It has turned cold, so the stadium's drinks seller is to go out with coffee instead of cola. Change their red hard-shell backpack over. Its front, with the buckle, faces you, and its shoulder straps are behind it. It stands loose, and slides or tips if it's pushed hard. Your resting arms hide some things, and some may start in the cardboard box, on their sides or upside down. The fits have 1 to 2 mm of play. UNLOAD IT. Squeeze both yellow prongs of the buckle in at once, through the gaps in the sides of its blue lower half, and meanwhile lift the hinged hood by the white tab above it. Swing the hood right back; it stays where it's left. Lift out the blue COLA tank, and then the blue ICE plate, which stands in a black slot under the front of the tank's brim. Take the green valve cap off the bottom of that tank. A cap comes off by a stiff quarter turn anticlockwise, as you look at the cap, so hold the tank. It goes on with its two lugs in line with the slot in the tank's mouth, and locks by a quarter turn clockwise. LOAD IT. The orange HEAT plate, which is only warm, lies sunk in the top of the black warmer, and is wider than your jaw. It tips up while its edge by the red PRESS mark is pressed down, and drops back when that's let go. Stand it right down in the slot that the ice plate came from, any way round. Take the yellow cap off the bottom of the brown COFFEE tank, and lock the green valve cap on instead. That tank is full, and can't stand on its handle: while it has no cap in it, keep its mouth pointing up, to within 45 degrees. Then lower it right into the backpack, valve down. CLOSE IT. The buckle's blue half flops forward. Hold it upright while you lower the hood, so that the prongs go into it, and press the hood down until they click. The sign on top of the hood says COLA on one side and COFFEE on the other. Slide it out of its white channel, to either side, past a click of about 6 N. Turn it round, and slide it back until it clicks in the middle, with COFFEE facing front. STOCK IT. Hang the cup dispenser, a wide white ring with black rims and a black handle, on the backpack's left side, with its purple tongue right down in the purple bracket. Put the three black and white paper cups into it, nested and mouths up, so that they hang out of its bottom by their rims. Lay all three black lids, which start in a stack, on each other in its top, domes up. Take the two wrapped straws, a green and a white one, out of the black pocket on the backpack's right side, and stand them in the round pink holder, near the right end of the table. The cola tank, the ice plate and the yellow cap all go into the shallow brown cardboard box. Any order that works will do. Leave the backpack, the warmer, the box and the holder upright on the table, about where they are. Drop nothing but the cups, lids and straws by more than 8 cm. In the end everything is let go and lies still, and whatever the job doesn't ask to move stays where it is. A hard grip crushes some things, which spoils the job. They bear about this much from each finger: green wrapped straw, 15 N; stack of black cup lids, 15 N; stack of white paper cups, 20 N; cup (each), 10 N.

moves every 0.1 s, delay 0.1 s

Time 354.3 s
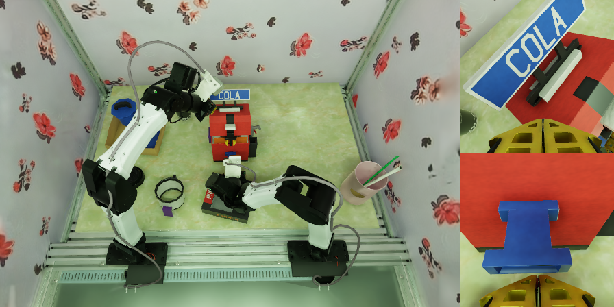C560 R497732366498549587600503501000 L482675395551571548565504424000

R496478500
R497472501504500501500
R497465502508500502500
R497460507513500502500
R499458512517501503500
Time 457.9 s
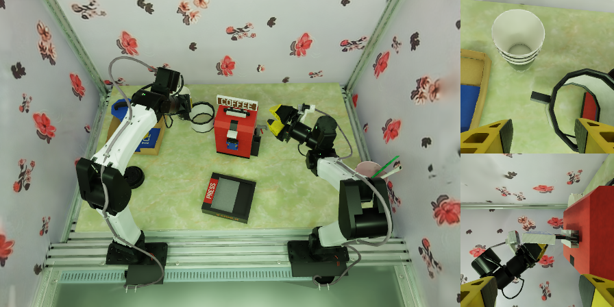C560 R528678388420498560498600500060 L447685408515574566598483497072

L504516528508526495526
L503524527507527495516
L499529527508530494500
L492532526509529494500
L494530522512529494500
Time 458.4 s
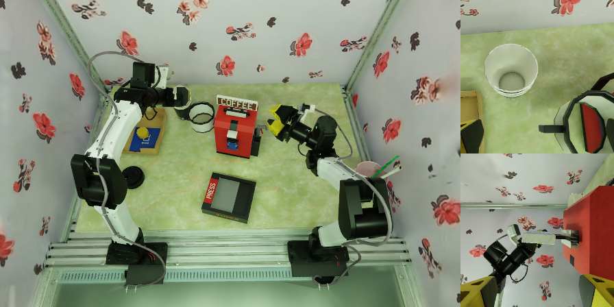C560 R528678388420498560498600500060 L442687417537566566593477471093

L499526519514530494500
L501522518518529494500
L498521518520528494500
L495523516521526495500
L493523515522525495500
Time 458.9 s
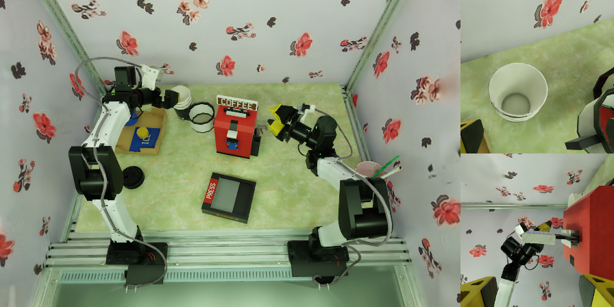C560 R528678388420498560498600500060 L438690423556551565582479446093

L491527514523524496500
L491531513524523497500
L492541511522521497500
L493550509520519497500
L496548506516516498500
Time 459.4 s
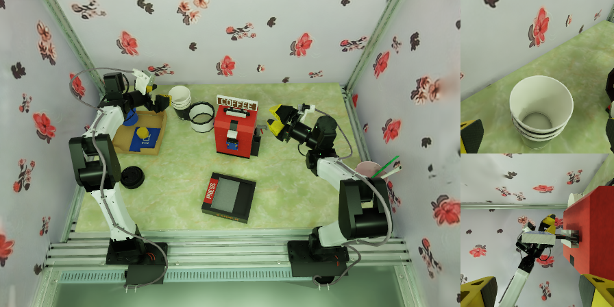C560 R528678388420498560498600500060 L431700430571532563568493427093

L501547503512513498500
L504542500509510499500
L506540498507508499500
L505537496504507499500
L505537495502506499500
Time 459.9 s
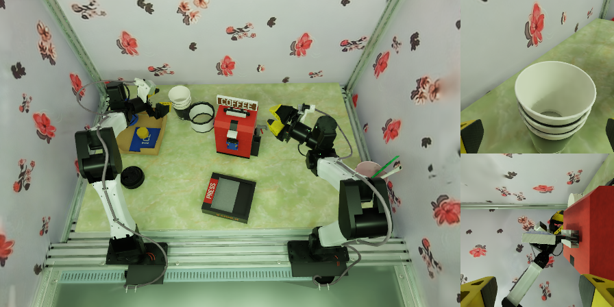C560 R528678388420498560498600500060 L431707433575527561564499423093

L506537495501505499500
L506537494500505499500
L507538493499505499500
L507538493498505499500
L507538492498504499500
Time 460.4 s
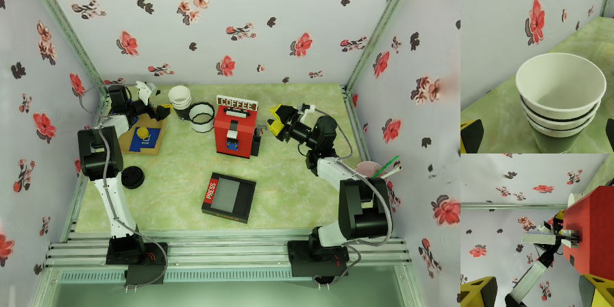C560 R528678388420498560498600500060 L431711434575525561563501423093

L506538492498504499500
L506537492498504499500
L506534492498504499500
L506531492498504499500
L506530491498504499500
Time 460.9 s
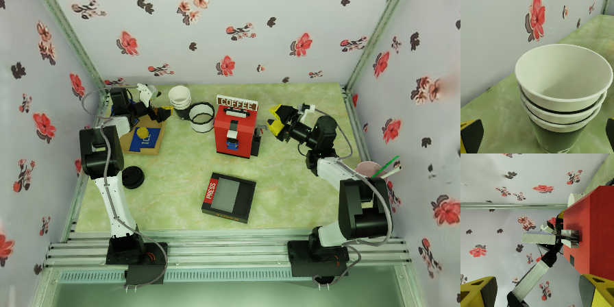C560 R528678388420498560498600500060 L431713434575525562563502423093

L506530491497504499500
L506530491497504499500
L506527491497504499500
L505516494498503499500
L504502497
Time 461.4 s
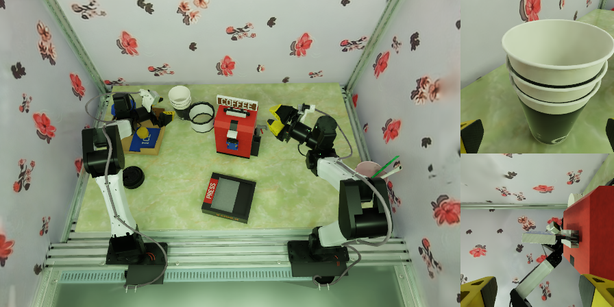C560 R528678388420498560498600500060 L432722432576527559562497421093

L503494500
L502494500
L501496500
L501496500
L501497501
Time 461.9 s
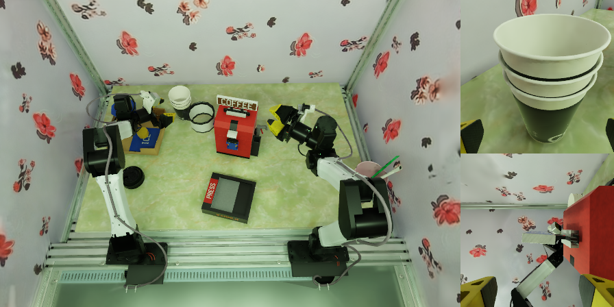C560 R528678388420498560498600500060 L432721432577526558560499420093

L501497501
L500497501
L499497501
L499497501
L499497501
L499497501
L499497501
L499497501
L499497501
L499497501
L499497501
L499497501
L503498502
L507499504501500501500
L514500508502500501500
L520501511502499502500
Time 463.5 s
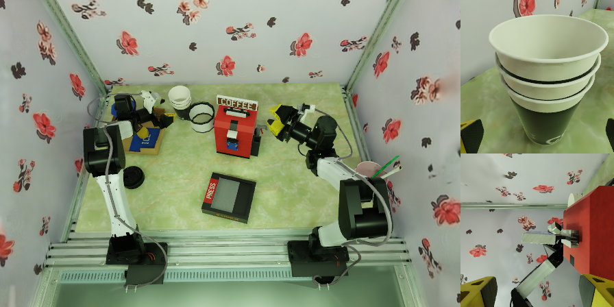C560 R528678388420498560498600500060 L434721432578526557560499420093

L522503515503499502500
L518507517502498502500
L513510518501497501500
L505515514499496500500
L503520512497496500500
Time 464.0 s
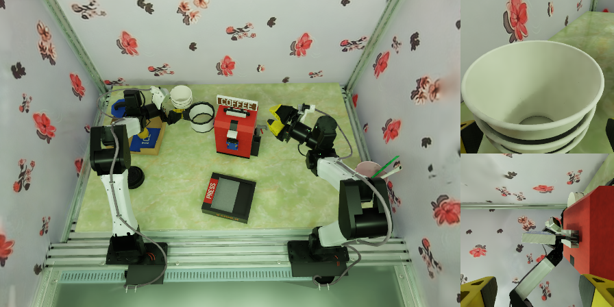C560 R528678388420498560498600500060 L442718436578525557558504419093

L503520511497497500500
L506520512497497500500
L508520511497498499500
L508520510497498499500
L507520510497498499500
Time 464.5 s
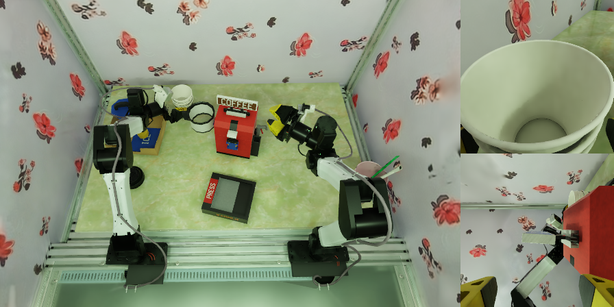C560 R528678388420498560498600500060 L445719438578525557558504419093

L504519509497497500500
L502517507498497500500
L501516506498497500500
L500516505498498499500
L500516505498498499500
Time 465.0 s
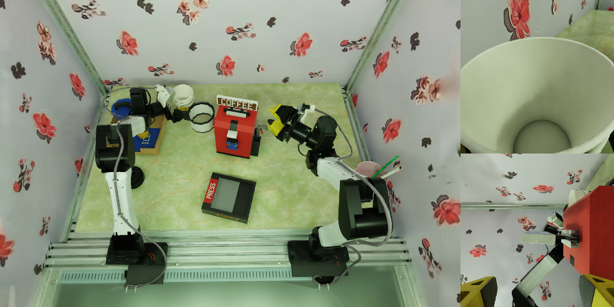C560 R528678388420498560498600500060 L445720439578525558559504419093

L500516505498498500500
L500514504
L500508503
L500500503
L499497502
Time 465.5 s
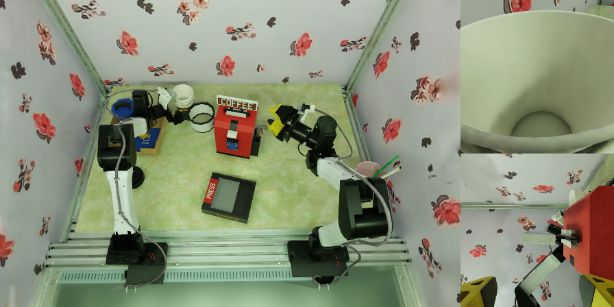C560 R528678388420498560498600500060 L446725440577527558560501420093

L499497501
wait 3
L500502499
L500503498499500499500
L500504498
L500504498
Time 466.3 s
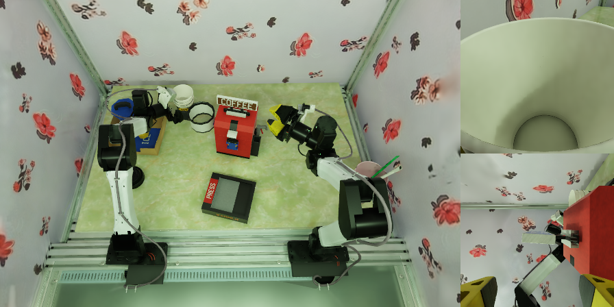C560 R528678388420498560498600500060 L445724441577526559560503420093

L500505498
L500505497
L500505497
L500506497
L500506497
L500506497
L500506497
L500505497
L500504498
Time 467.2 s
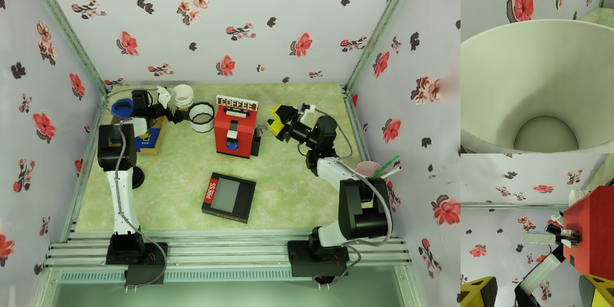C560 R528678388420498560498600500060 L445724440577526559561502420093

L500502498
hold
hold
hold
hold
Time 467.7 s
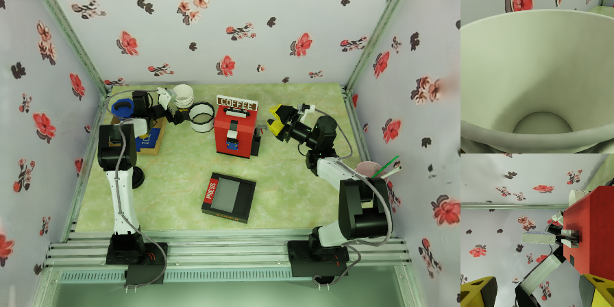C560 R528678388420498560498600500060 L445725440577526559561501420092

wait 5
L500499500500500500495
L500499500500500500495
L500499500500500500495
hold
hold
hold
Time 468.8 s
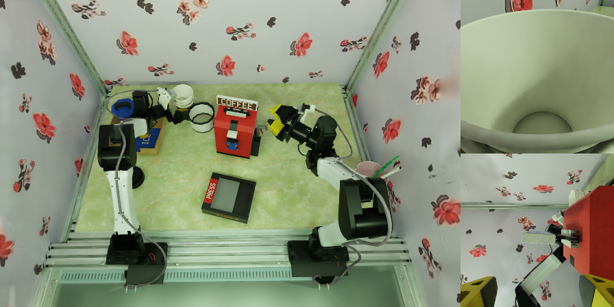C560 R528678388420498560498600500060 L445725440577526559561501420085

hold
hold
hold
hold
hold
hold
hold
L500499500500500500495
L500499500500500500495
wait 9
L500499500500500500495
L500499500500500500495
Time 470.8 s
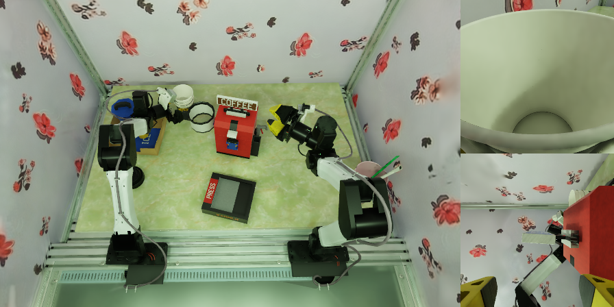C560 R528678388420498560498600500060 L445725440577526559561501420079

L500499500500500500495
hold
hold
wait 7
L500499500500500500495
L500499500500500500495
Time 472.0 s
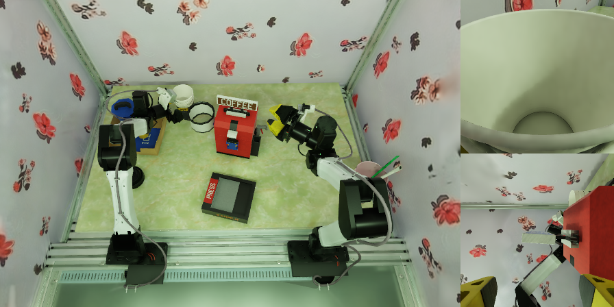C560 R528678388420498560498600500060 L446725440577526559561501420075

L500499500500500500495
L500499500500500500509
L500499500
hold
hold
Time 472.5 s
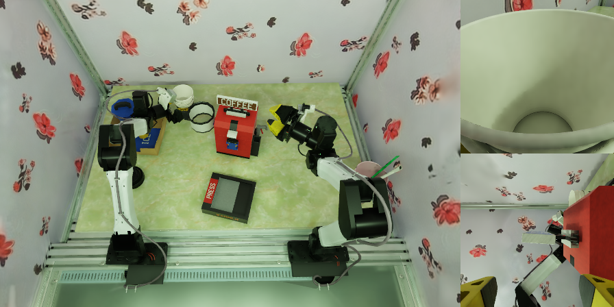C560 R528678388420498560498600500060 L446725440577526559561501420075

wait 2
L500491500
L500483500
L500475500
L500467501
L500460502
L499453505505500500500
L499456506506500500500
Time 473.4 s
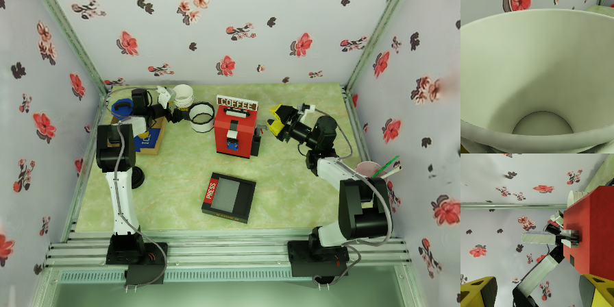C560 R528678388420498560498600500060 L446721438577529557561497420075

L499463506507500500500
L500472505506500500500
L500477505505500500500
L499478505505500500500
L499477506506500500500
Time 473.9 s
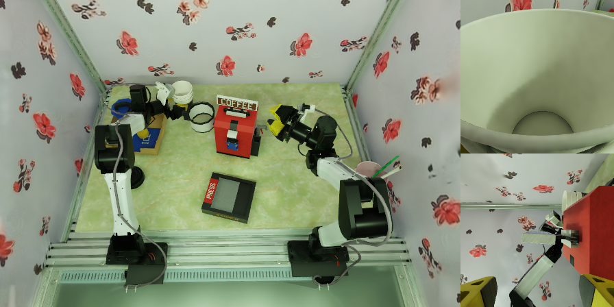C560 R528678388420498560498600500060 L446718439577529557561497421075

L499478505506500500500
L500481504505500500500
L500487502504500500500
L500494502
hold
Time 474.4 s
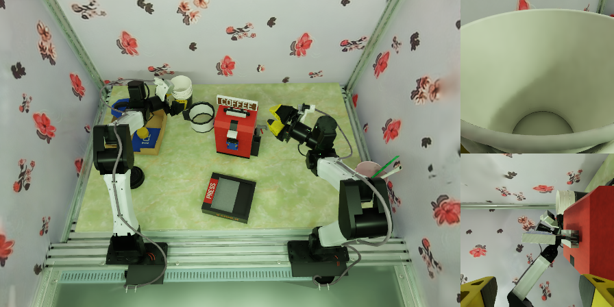C560 R528678388420498560498600500060 L446712440577526559561500420075

L500502501
L500502501
L500502501
L500502501
L500502501
L500503500
L500504500
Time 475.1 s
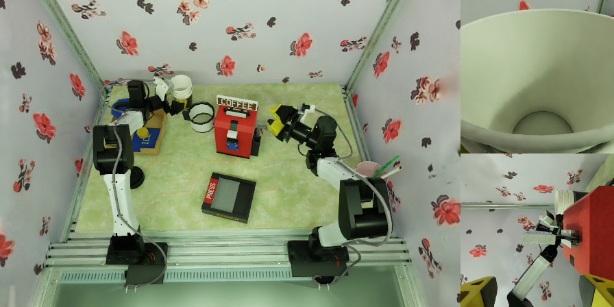C560 R528678388420498560498600500060 L446712440577526559561502420075

L500504500
L500504499
L500505499
L500505499
L501505499
L500505499
L500504499
L500494500
L500484500
L500465499
L501447499
L503430493499500501500
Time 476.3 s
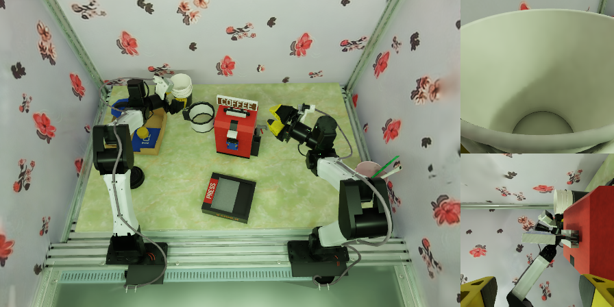C560 R528678388420498560498600500060 L446709441577526559561501420075

L505419487
L510418475498500502500
L515426466496501502500
L523440456495504502500
L528450451496506501500
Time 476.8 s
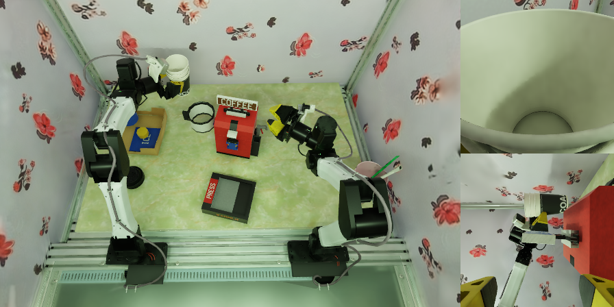C560 R528678388420498560498600500060 L450677433578524557558504419075

L530457447498509500500
L532462443499511499500
L531482444497513500500
L530498447495514502500
L526510455494512503500
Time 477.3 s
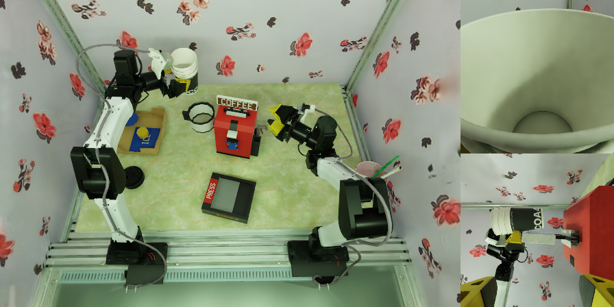C560 R528678388420498560498600500060 L460662417585521548548506413075

L519529468493510503500
L514539478493508502500
L509539485495506502500
L506534490498504502500
L506527494501504501500
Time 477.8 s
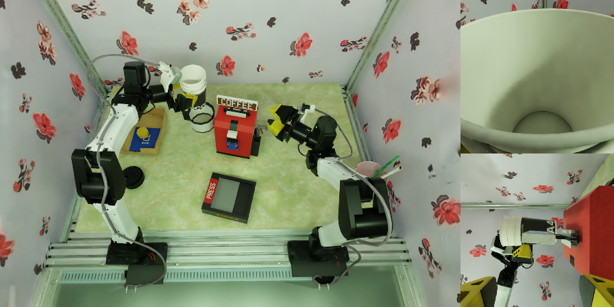C560 R528678388420498560498600500060 L465674410588526539541498409075

L506524495502503501500
L506519496502503501500
L505519497502503501500
L505517497502503501500
L505520497
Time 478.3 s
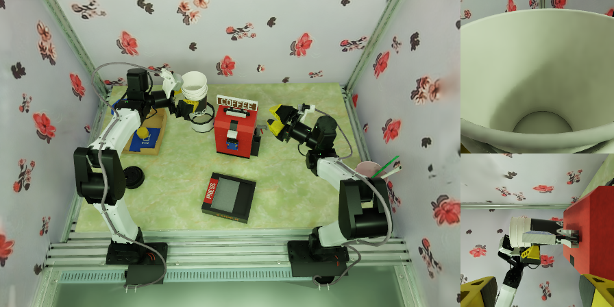C560 R528678388420498560498600500060 L465678409588525539540500409075

L505522496
L505522497
L504523497
L504522497
L505521497
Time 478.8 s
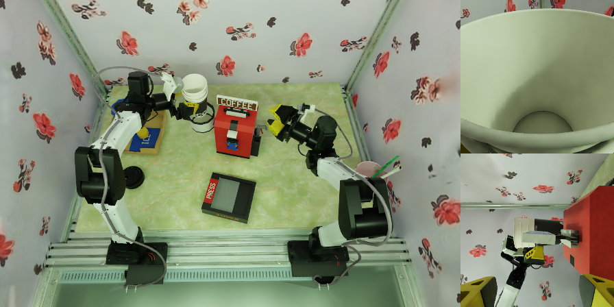C560 R528678388420498560498600500060 L465681409589525539540501408075

L505519497
L504518498
L504518497498502501500
L504519497497502501500
L504517498497501501500
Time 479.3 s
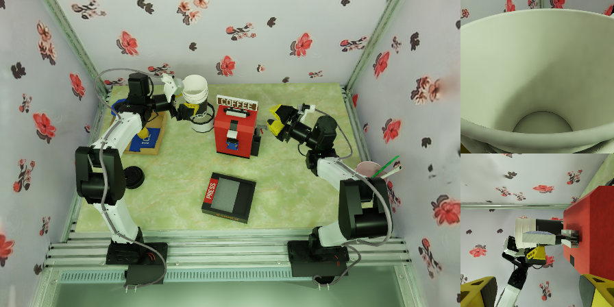C560 R528678388420498560498600500060 L465682409589525539540502408075

L503512499
L501505499
hold
hold
hold
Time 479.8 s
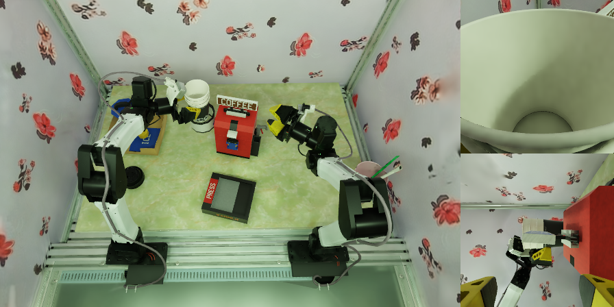C560 R528678388420498560498600500060 L466686408589526537539500408075

L500507501
L501514500501500501500
L501519500
L502520501
L502517502
L501510503
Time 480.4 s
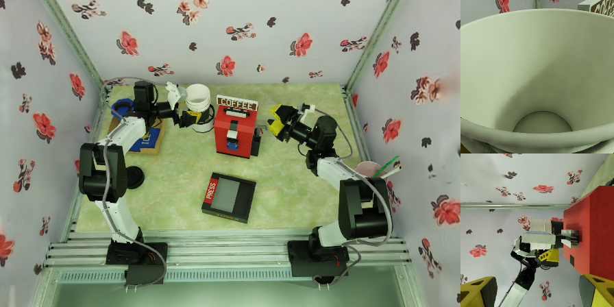C560 R528678388420498560498600500060 L467692407589527536538500407075

L501507503
L501506503
L501509502
L501512502
L501513502
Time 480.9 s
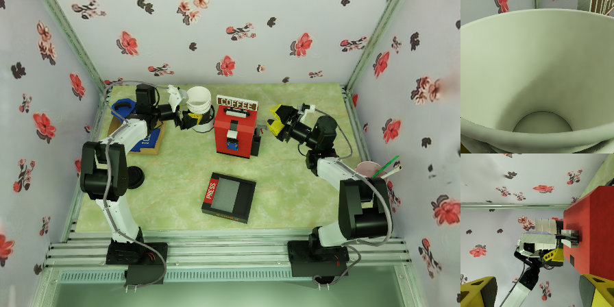C560 R528678388420498560498600500060 L467695408589526537538501407075

L500509502
L500505502
L500502503
L500502503
L500503502
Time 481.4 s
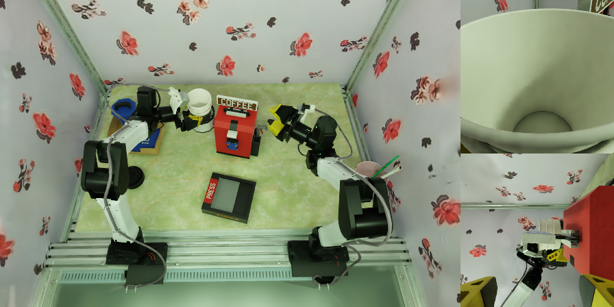C560 R528678388420498560498600500060 L467696408589526537538501407075

L500502502
L499502502
L499502502
hold
hold
